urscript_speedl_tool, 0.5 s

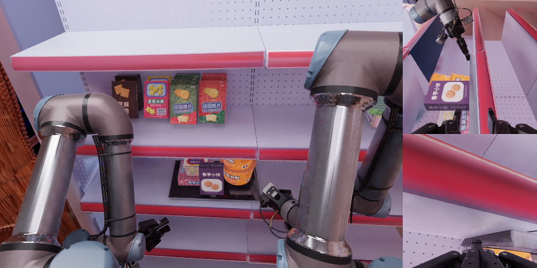R 220 760 734, -22 40 89, -95 9 -28, 0. L -166 777 606, 81 -1 58, 0 100 1, 37. Camera 790, -3 55 84, 100 5 0

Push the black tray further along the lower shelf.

speedl(in_tool([0.000, 0.000, 0.009, -0.01, 0.00, 0.04]), a=5) # right
rq_move(255) # right
speedl(in_tool([0.000, 0.000, 0.000, 0.00, 0.00, 0.00]), a=5) # left
rq_move(148) # left
